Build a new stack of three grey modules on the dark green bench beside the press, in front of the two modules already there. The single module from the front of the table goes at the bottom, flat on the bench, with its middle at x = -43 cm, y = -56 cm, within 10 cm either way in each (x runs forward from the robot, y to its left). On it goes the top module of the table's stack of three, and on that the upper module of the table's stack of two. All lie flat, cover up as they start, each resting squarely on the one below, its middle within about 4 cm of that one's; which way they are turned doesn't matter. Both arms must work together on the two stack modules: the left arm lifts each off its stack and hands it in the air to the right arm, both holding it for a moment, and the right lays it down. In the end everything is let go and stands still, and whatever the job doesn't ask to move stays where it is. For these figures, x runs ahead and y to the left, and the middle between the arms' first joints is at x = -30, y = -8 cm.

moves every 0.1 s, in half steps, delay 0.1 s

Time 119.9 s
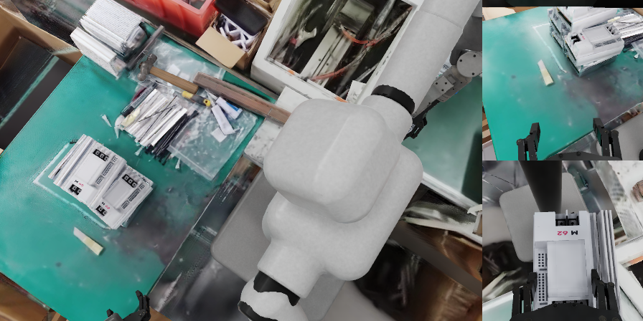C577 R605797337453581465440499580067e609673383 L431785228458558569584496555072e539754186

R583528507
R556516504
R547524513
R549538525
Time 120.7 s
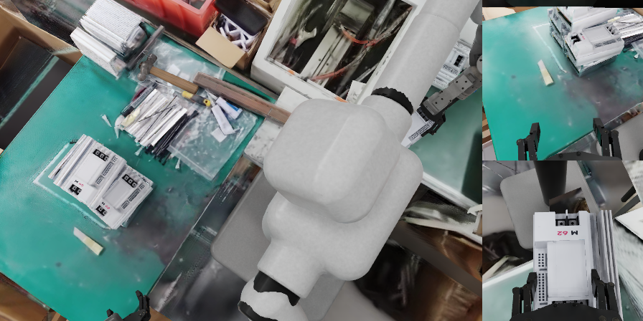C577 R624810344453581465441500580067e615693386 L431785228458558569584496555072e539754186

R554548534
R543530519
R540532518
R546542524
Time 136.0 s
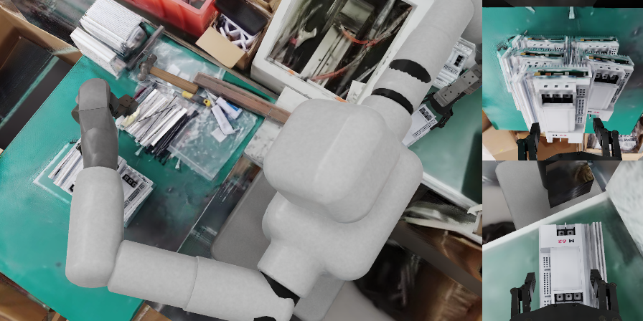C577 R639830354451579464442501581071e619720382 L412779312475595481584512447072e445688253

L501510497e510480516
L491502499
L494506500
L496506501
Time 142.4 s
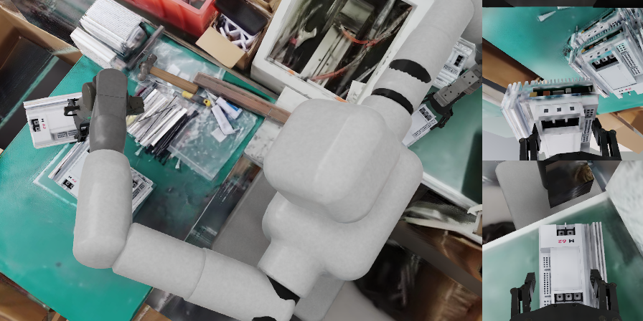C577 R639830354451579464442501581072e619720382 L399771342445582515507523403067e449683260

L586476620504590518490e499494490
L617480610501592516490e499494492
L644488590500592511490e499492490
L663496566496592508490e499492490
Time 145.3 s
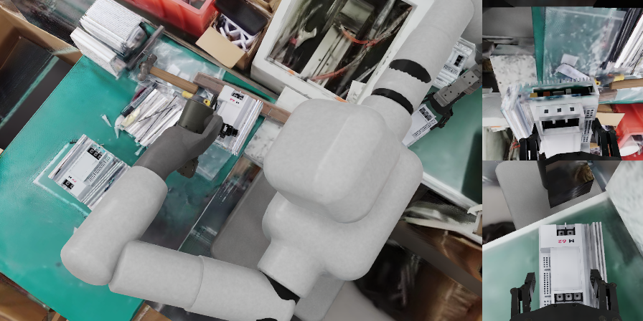C577 R638830354451580464442501581072e618717383 L488779336514595527411500545067e448679253

R468458475503500497500
R452438466505500496500
R437422460505502496500
R433418453505500496500
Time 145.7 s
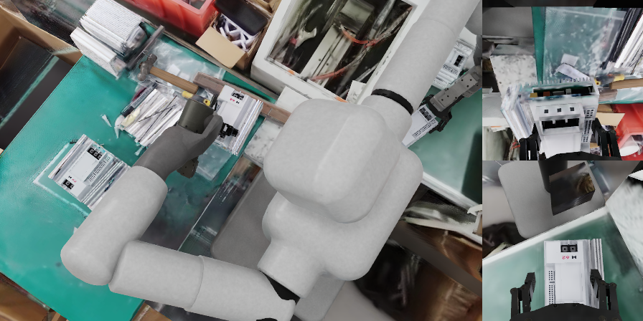C577 R633821348454582465441501581072e616704386 L488779336514595527411500545067e448679253

R429416453505502496500
R426416452505502496500
R417424461
R407434471501500497500
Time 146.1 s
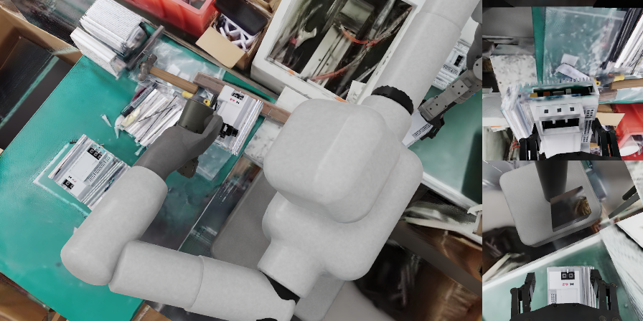C577 R619804339457585468441500580072e612682385 L488779336514595527411500545067e448679253

R410460491501498502500
R418478503
R427490510498498505500e473476501
R451492506e477490506
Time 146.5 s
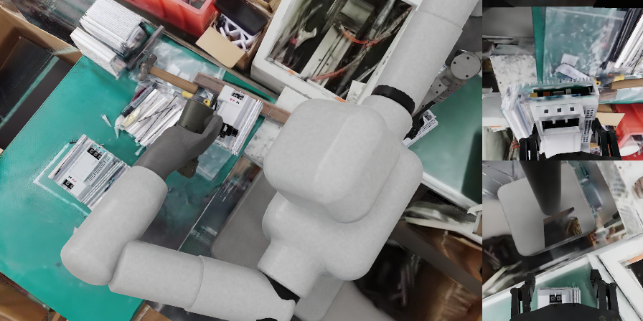C577 R599796338456584468440499580072e606668382 L488779336514595527411500545067e448679253

R456498507497498503500
R441502514497500503500
R428504519496498506500
R450502513498498505500
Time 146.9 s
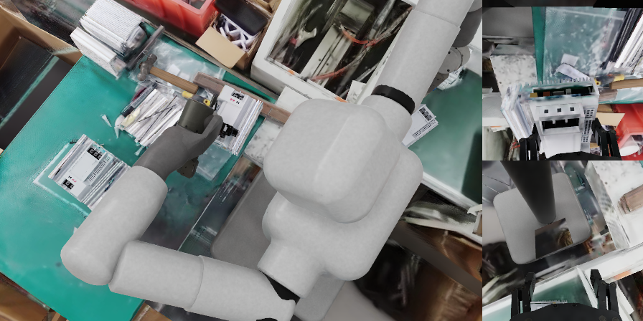C577 R590797340455583466440500580072e603667383 L488779336514595527411500545067e448679253

R450500515498498505500
R438502517
R424502520498498505500
R450500513498496505500
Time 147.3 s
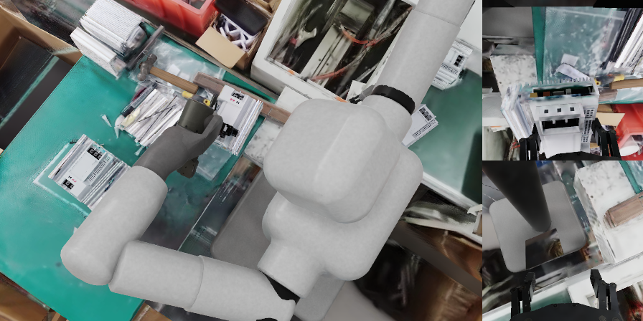C577 R577797344454581463439501579072e602666382 L488779336514595527411500545067e448679253

R450500513
R438502517499498503500
R426500517499496504500
R449500511
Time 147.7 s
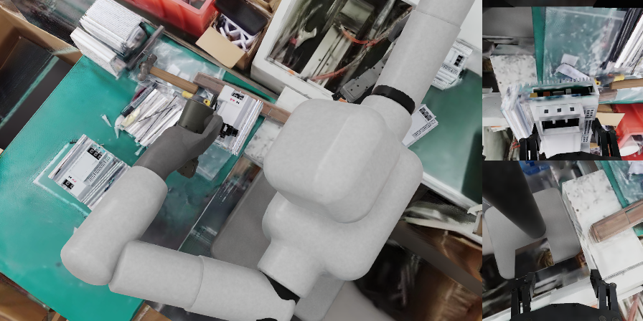C577 R568798347453580462438501578072e603666382 L488779336514595527411500545067e448679253

R448498510501496504500e523508492
R438498515500496500500e529512492
R420494519501494502500
R443496513501496504500
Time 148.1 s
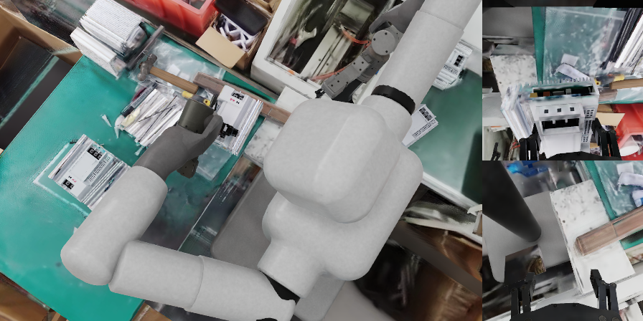C577 R557798350455580461436501577072e606667381 L488779336514595527411500545067e448679253

R446492510501496504500
R439492513501494497500
R424488518502492499500e533540503
R445490513503494501500e532536500
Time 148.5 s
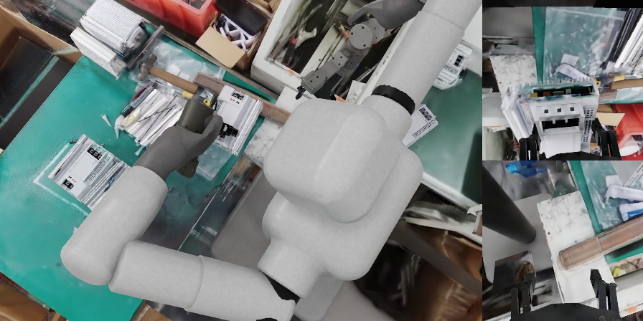C577 R545797353458581460433502574072e608671382 L488779336514595527411500545067e448679253

R442482516504494505500
R439476513503490501500
R427472517503488501500
R447480512501492502500
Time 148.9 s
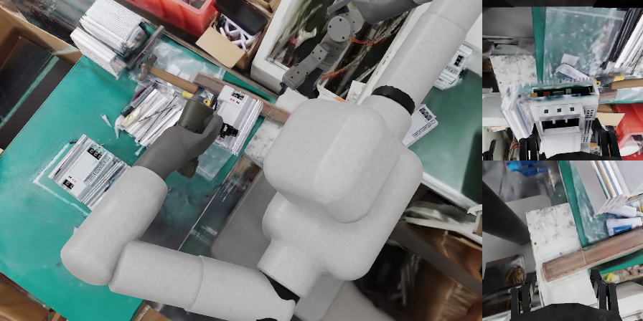C577 R534793355461582458428501570072e613679383 L488779336514595527411500545067e448679253

R436464516501488502500
R417444518502480499500
R398424523504476505500
R399418520502474506500
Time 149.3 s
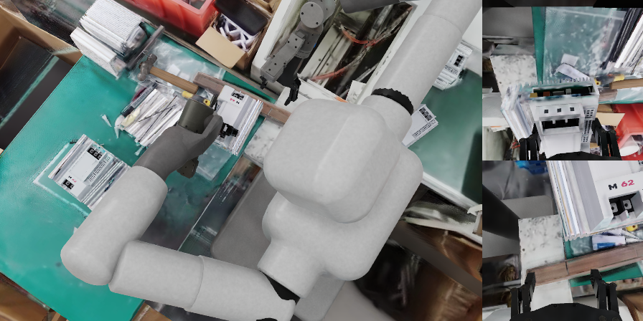C577 R522786358468583455420502560072e612694387 L488779336514595527411500545067e448679253

R393420503500478506500
R384422483497480510500e385618529
R412448465497486510500e408536528
R448478472503496503500
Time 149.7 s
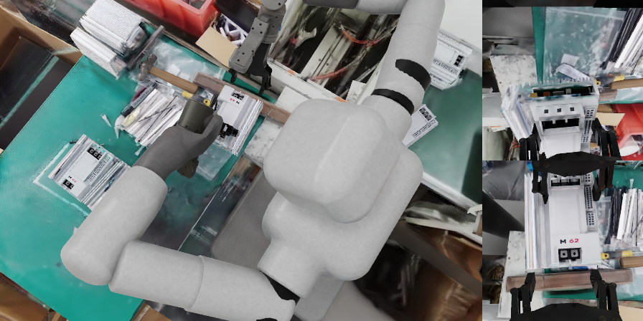C577 R501771357474583450411500546072e599725391 L488779336514595527411500545067e448679253

R471496470
R479498471
R483500476e481486511
R487500481498498501500e485476512
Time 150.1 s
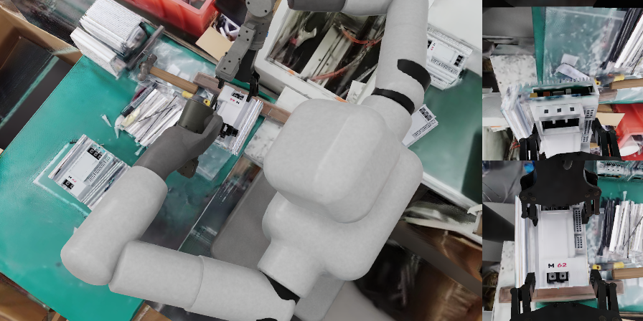C577 R497771352474583451411500546072e593727393 L488779336514595527411500545067e448679253

R494500494
R494500494
R492500490
R492502488e490482508
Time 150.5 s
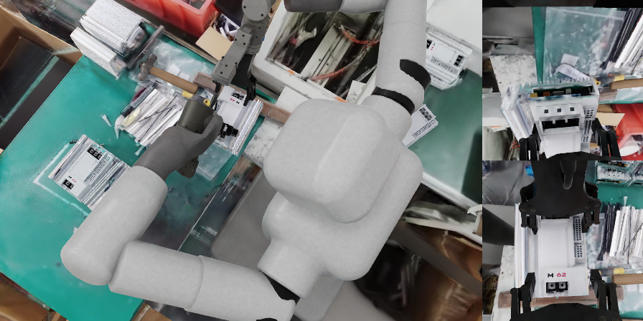C577 R495771350474583450411500546072e590724394 L488779336514595527411500545067e448679253

R491502486e488478508
R495500493
R498500494
R498500494
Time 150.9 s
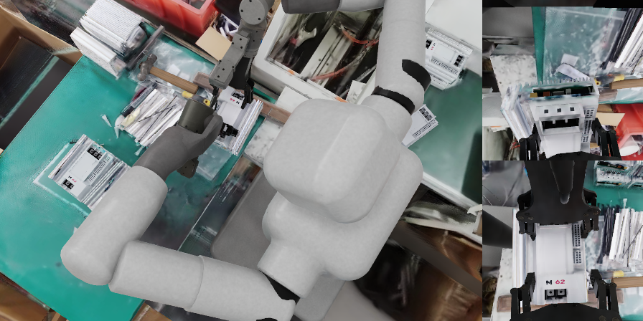C577 R494771348474583451411500546072e589722395 L488779336514595527411500545067e448679253

R499500496
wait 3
R500504494
R501508491
R503510490497500499500
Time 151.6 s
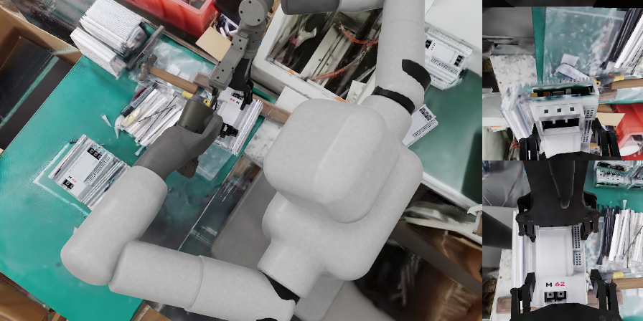C577 R493771348474583450411499546072e589722395 L488779336514595527411500545067e448679253

R504512492
R501514497e503486503
R502512499e501482504
R502512506
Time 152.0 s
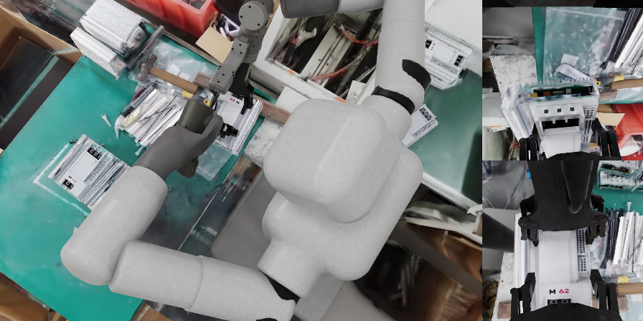C577 R494774346474582449411500545072e589722395 L488779336514595527411500545067e448679253

R501514502
R501512502
R501514502
R501514502
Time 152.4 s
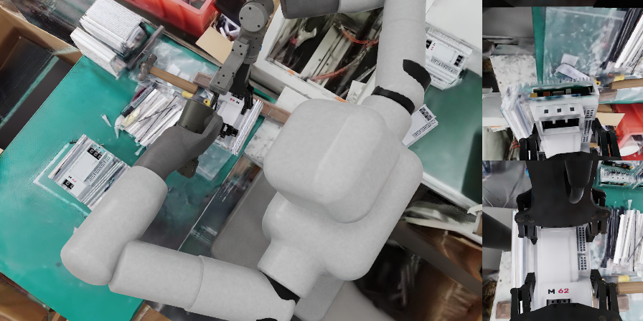C577 R494776346474582450411500546072e589720396 L488779336514595527411500545067e448679253

R500512500e501488502
R500514500e501488502
R502514506
R501510504
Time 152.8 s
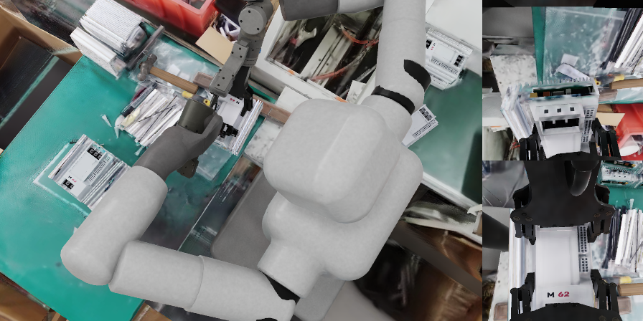C577 R494778346474582449411500545072e589720396 L488779336514595527411500545067e448679253

R501506504
R501504504
R501504502
R501504502
R501504502
hold
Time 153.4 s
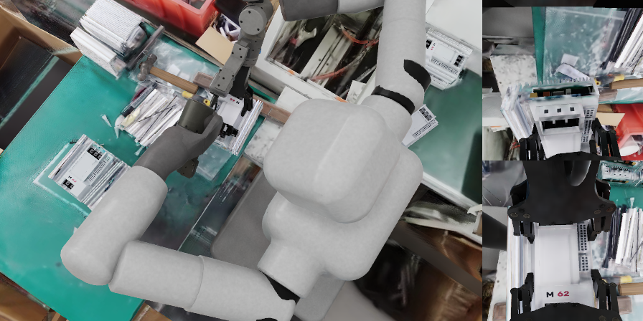C577 R494779346474582449411500546072e589720396 L488779336514595527411500545067e448679253

R500500500500500500460
R500500500500500500460
R502500499500500500460
R500500500500500500460
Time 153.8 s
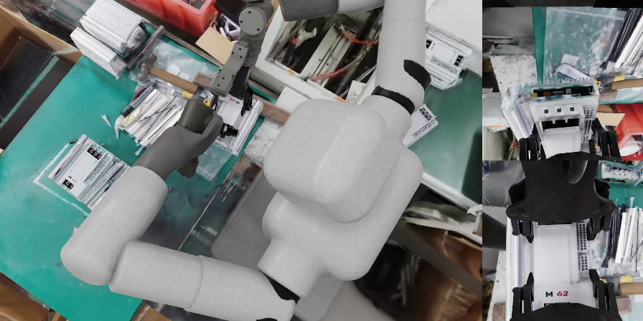C577 R494779346474582450411500546067e589720396 L488779336514595527411500545067e448679253

R500500500500500500460
hold
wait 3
L500500500500500500514
L500500500500500500506
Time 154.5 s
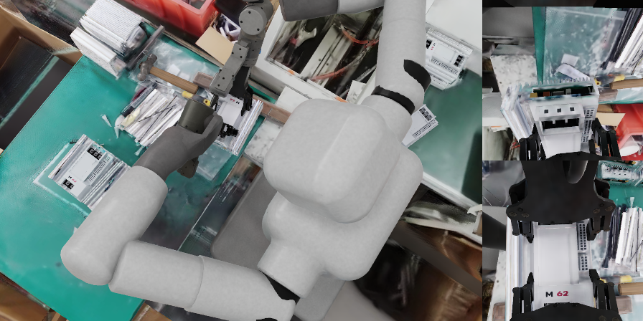C577 R494779346474582449411500546067e589720396 L488779336514595527411500545067e448679253

L500500500500500500505
L497502499
L497502499
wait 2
L495494493
L494488487
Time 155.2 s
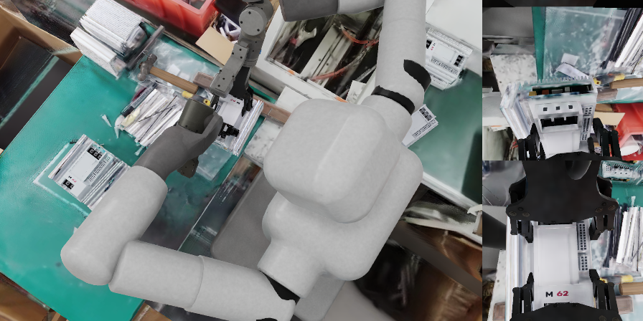C577 R494780346475583450411501546067e589720396 L488779336514595527411500545071e448678252

L486472473
L482460462
L476456455
L475460454e509466440
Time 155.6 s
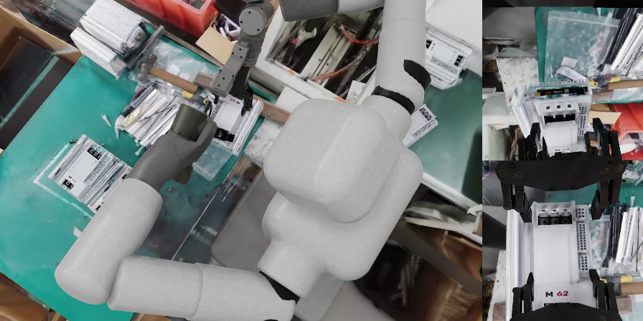C577 R494779346474582450411500546067e589720396 L484772329514595527411500545071e448675244

L481472464e511470458
L486482477
L496492489
L501498496
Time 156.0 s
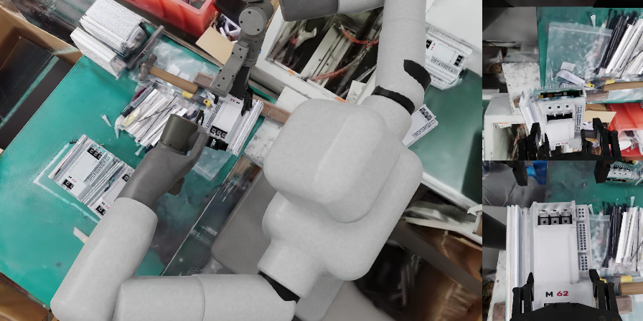C577 R494779346474582450411500546067e589720396 L481768324514595527411500545071e449671237

hold
hold
R511506502500502500490
R523512507500506500490
R548524511498510501490
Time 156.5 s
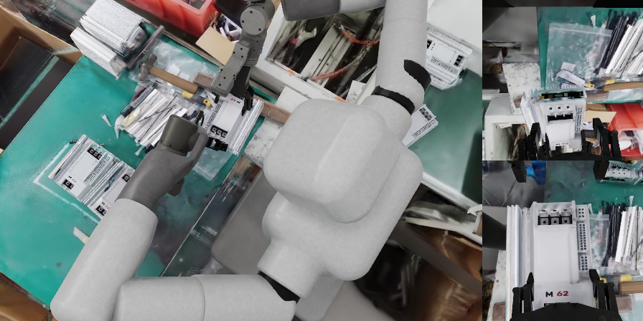C577 R495780347473582450412500548067e593718395 L482768324514595527411500545071e449671237

R563530512498514501490
R563530512499514498490
R562530508499512498490
R567534509497512499490
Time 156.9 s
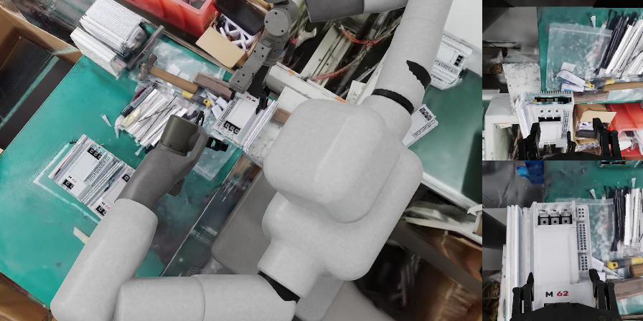C577 R506785350466581453417498556067e605711392 L482768324514595527411500545071e449671237

R574538512497514497490
R553528507499510496490
R554524502499510496490
R562524502498512501490
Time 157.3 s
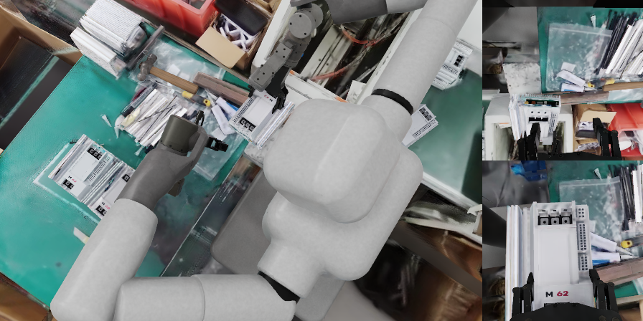C577 R516790353462581455422498563067e614702387 L482768324514595527411500545071e449671237

R578532505497514497490
R555524500497508497490
R556520495497506499490
R566518494496508501490
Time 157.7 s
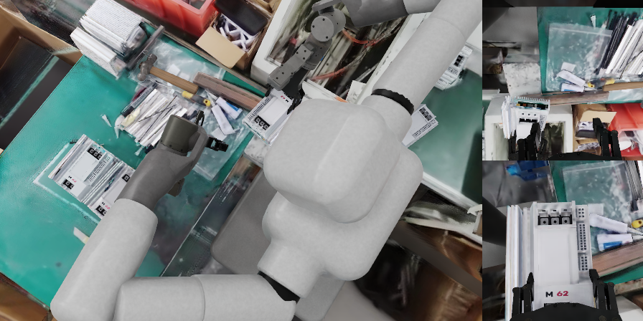C577 R527794354458580457427498569067e620692383 L482768324514595527411500545071e449671237

R582524493497512497490
R557518493497508499490
R557512487496504499490
R565510486496506501490
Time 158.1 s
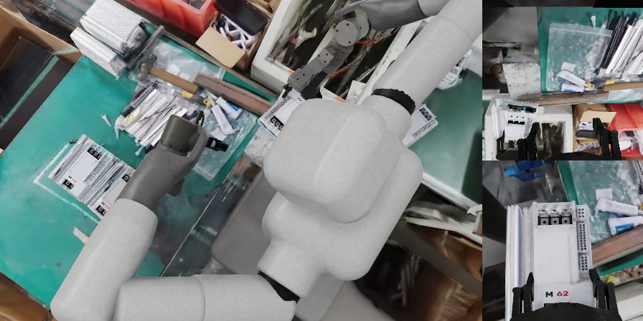C577 R538797354455579459431499573067e622685378 L482768324514595527411500545071e449671237

R581516484497508499490
R557510482496504499490
R556506478495504498490
R565506480498504501490
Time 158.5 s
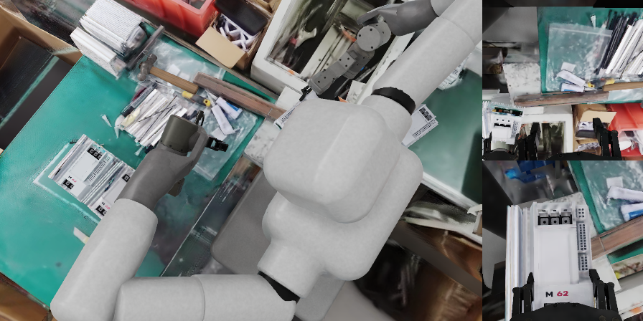C577 R551798351451577459435499576067e623677374 L482768324514595527411500545071e449671237

R580508474497506499490
R557506480495504498490
R557504480
R565504475499502498490
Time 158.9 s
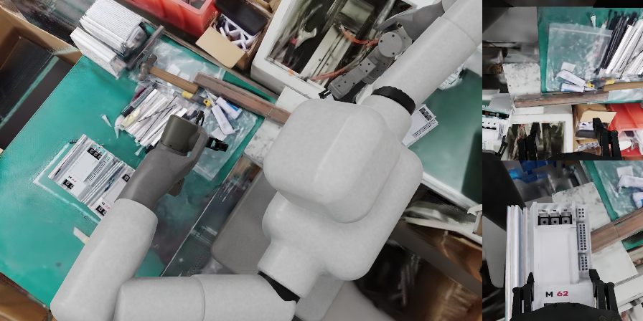C577 R562799348450577460436499577067e623673372 L482768324514595527411500545071e449671237

R581506470e484476501
R556502478e482484508
R559502475498502494490
R567502473
